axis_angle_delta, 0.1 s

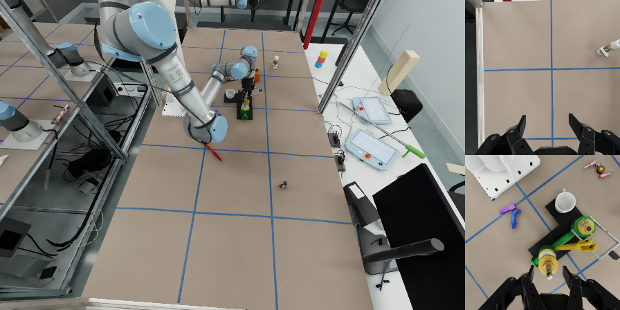R 444 -74 143, 0 0 -100, 61 79 0, 66. L 478 843 246, 0 4 -100, -2 -100 -4, 87. Camera 402 -1118 1009, -2 56 -83, 100 6 1

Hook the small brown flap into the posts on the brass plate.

right position: 0.3 0.1 2.2; rotation: 0.97 -0.03 0.23 0.1; gripper: 6.6
left gripper: 8.7
